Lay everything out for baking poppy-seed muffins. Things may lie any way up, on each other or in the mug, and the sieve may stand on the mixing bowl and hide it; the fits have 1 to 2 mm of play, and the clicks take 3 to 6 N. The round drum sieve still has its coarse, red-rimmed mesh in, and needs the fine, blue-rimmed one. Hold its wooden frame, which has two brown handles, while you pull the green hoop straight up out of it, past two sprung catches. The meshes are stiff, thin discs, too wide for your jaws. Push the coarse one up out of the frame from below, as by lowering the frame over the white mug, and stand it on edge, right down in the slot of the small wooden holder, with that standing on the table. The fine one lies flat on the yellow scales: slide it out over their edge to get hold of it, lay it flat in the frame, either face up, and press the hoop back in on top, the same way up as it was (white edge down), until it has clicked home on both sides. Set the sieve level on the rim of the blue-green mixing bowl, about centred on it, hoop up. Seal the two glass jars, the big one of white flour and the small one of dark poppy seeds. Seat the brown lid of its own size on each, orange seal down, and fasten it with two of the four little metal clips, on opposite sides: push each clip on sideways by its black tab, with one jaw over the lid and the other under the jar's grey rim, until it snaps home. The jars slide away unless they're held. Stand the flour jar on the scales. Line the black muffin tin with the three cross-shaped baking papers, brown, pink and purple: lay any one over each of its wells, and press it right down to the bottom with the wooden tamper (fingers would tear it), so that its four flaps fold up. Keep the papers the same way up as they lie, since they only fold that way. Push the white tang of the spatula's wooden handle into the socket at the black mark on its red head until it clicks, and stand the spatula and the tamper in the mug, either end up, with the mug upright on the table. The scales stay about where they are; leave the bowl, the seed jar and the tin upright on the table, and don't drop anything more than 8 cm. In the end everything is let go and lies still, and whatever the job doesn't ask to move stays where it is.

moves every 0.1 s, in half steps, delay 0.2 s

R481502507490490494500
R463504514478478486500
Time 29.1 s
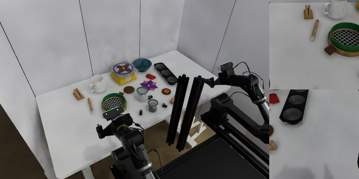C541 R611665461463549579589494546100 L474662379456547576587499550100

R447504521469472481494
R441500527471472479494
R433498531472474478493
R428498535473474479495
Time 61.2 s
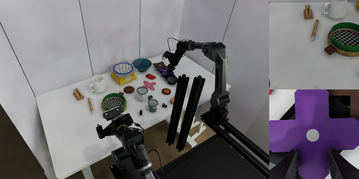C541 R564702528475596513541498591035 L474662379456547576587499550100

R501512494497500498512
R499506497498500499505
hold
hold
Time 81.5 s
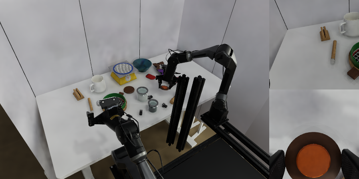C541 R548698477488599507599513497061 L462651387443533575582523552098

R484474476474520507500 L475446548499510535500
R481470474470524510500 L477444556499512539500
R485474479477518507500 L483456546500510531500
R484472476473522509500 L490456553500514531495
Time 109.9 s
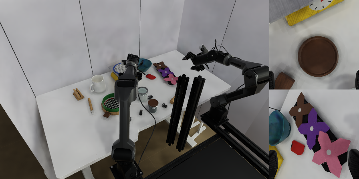C541 R585669503460565565571566477078 L492691483489594534598505518089

L503528511503492492500
L503526511503492492500
L504526509501492494500
L504526509501492494500
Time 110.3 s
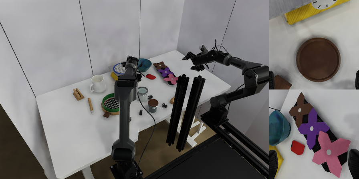C541 R585669503460565565571566477078 L491695484490594534597503523089

L505520508501494494500
L505514508502496497500
L506510506
L507510507
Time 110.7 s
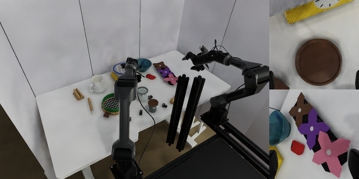C541 R585669503460565565571566477078 L491697484490594534597501525089

L508510505
L508508505
L507506504
L505504503
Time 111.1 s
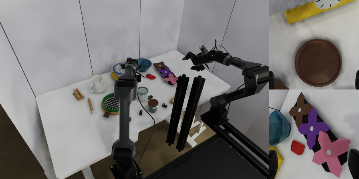C541 R585669503460565565571566477078 L491698484490593534596500526089

L504502500
L504502500
hold
hold
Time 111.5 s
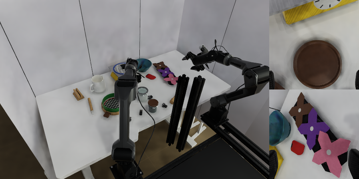C541 R585669503460565565571566477078 L491698485490593534596500527089

hold
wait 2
L500528507
L498558515
L497566517498502499500
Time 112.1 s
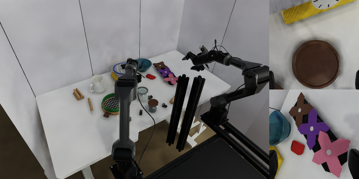C541 R585669503460565565571566477078 L491699485491593535596500527089

L496556514
L491538511
L490518508
L490506505
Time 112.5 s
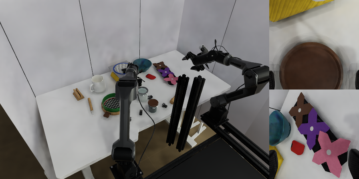C541 R585669503460565565571566477078 L492709487492594533597499526089

L490500501
L490500501
L493500500
L496498500
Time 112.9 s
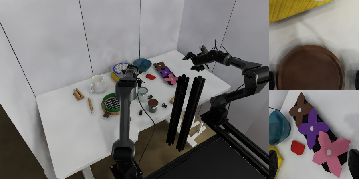C541 R585669503460565565571566477078 L492710488492594534597499526089

hold
hold
L500500500502500501495
L500500500502500501495
L500498500502500501490
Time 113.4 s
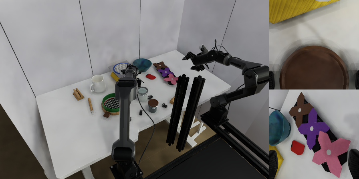C541 R585669503460565565571566477078 L491711487492594534597499526088

L500496500500500500490
L501468498500500500490
L503440499500500500490
L504418498501500498490
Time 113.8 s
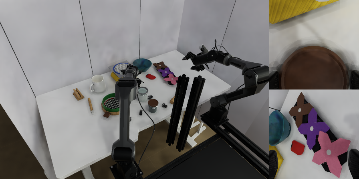C541 R585669503460565565571566477078 L491711487492594534597499526074

L506404501503502499495
L507402500503502499495
L508406498503502499495
L526420476501510498505
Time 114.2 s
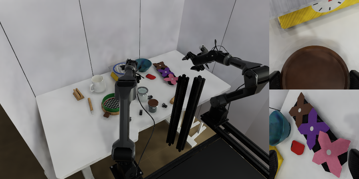C541 R585669503460565565571566477078 L490698488491594534596500526073

L544432457501518498500
L556440445501524498500
L544462459501518498500
L545478458501518498500
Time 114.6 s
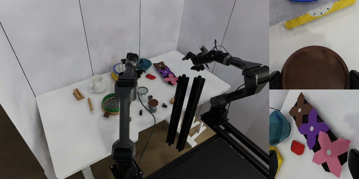C541 R585669503460565565571566477078 L494688484493594535598500521073

L551488449500522500500
L557490443500526500500
L549488460503520499500
L542496467504518498500
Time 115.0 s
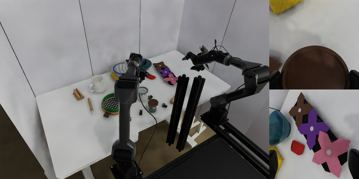C541 R585669503460565565571566477078 L500685475496594534599500510073

L536504473504514498500
L532508475504514498500
L530506479504512498500
L527504484504510498500
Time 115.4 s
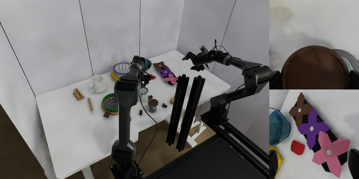C541 R585669503460565565571566477078 L506686468500594534600500501073

L524500489504508498500
L521500489504508498500
L520498491504506498500
L520498491502506497500
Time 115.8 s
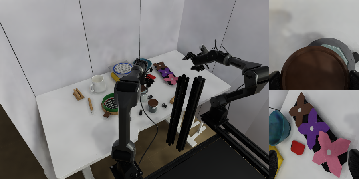C541 R585669503460565565571566477078 L509688465502594534600500495073

L520498491502506497500
L516498493503506499500
L514494497
L509492501
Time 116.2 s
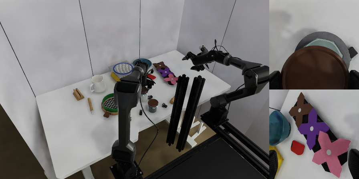C541 R585669503460565565571566477078 L510689463503594534600500493073

L508492503
L506492501
L506492501
L506494501
L503496502
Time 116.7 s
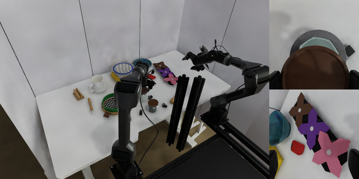C541 R585669503460565565571566477078 L511689463503594534600499492073

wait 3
L500502512
L500508523498498499500
L500512531
L498518529
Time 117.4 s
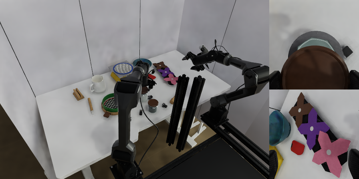C541 R585669503460565565571566477078 L512688464504593536600499491073

L494518520
L495520511
L495524504
L494524501
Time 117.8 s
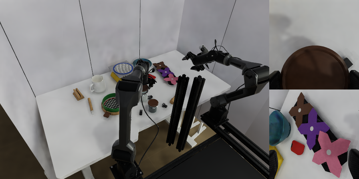C541 R585669503460565565571566477078 L513689468504593536600499491073

L494526501
L493528500
L494530499
L494526499
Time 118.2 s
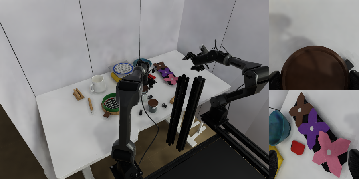C541 R585669503460565565571566477078 L513691469504593536600499491073

L494520499
L494516499
L494516499
L494516499
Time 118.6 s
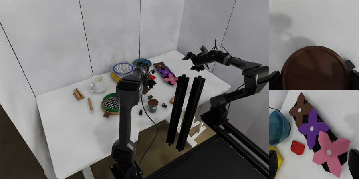C541 R585669503460565565571566477078 L513692469504593536600499491073

L494516499
L497512498
L497508498
L498506499
L498504499
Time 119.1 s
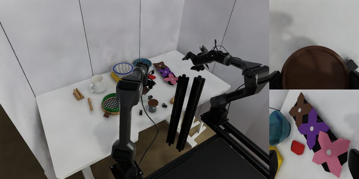C541 R585669503460565565571566477078 L512694469504594535600499492073

L499504497
L501504498
L501504498
L499504497
L498504499
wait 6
L501502498500500500515
L501502498500500500515
L501502498500500500509
L502494501
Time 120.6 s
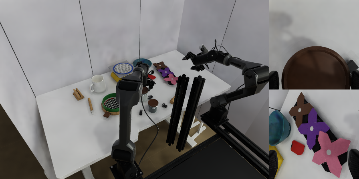C541 R585669503460565565571566477078 L512694469504594535600499492083

L503486507
L503486507
L503486507
L502486504
L502488504
L502488504
L502492504
